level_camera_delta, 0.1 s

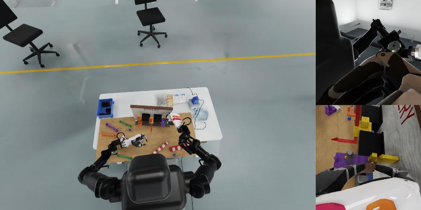R 65 1071 470, -69 68 24, 4 -29 96, 15, tips -24 125 187, -26 164 194, -32 130 140, -50 131 137, -69 135 136. L -85 1061 268, 86 -24 -45, 46 1 89, 16, tips 25 128 188, 26 166 193, 33 132 138, 50 134 137, 68 137 134. Camera 1314, 0 87 49, 100 0 0

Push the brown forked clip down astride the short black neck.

R500506499499500500485t500500500i500500500 L500500500500500500506t500500500
